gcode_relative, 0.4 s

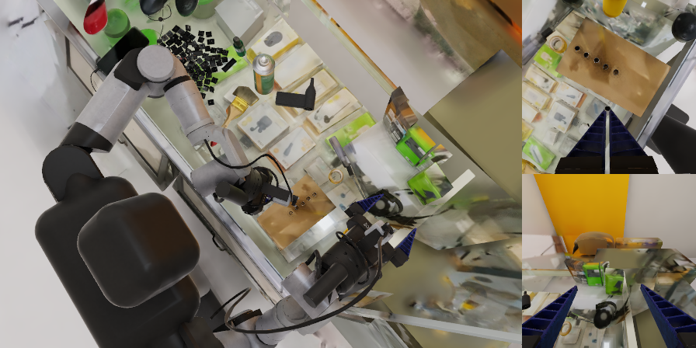R 538 -227 286, 96 13 -24, 13 -99 1, 103. L 335 -13 96, 29 -31 -90, -80 -60 -5, 7. Camera 213 -160 1379, 11 16 -98, 83 -56 0

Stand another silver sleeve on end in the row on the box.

T1 G91 G1 X0.0 Y0.0 Z0.0 A0.0 B0.0 C0.0 S103.4
T2 G91 G1 X0.9 Y-21.0 Z1.5 A-7.0 B-5.3 C1.6 S0.0
